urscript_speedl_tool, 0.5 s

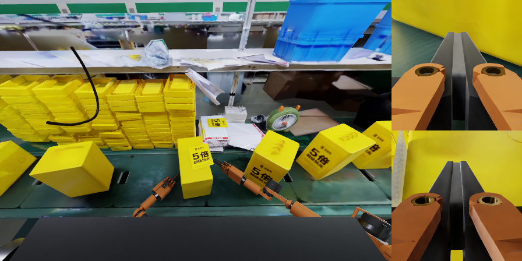R 128 755 475, -70 11 71, 8 99 -8, 0. L -143 907 452, 55 25 79, 80 12 -59, 0. Base. Camera 920, -1 70 71, 100 1 0

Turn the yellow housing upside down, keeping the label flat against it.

speedl(in_tool([0.002, 0.009, 0.025, -0.02, -0.01, 0.01]), a=5) # right
rq_move(255) # right
speedl(in_tool([0.000, 0.000, 0.000, 0.00, 0.00, 0.00]), a=5) # left
rq_move(255) # left
set_base([0.000, 0.000, 0.000])
